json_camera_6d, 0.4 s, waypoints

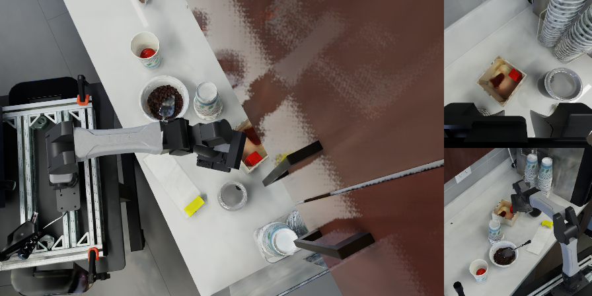R -13 10 1142, 53 21 82, -23 97 -10, 59. Camera 1246, 1 -19 -98
{"arm": {"position": [-0.013, 0.010, 1.142], "rotation": [0.816, 0.135, -0.562, -0.229, 0.968, -0.099], "gripper": 0.059}}

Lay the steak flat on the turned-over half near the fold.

{"arm": {"position": [0.063, -0.051, 1.147], "rotation": [0.575, 0.530, -0.624, -0.638, 0.767, 0.064], "gripper": 0.058}}
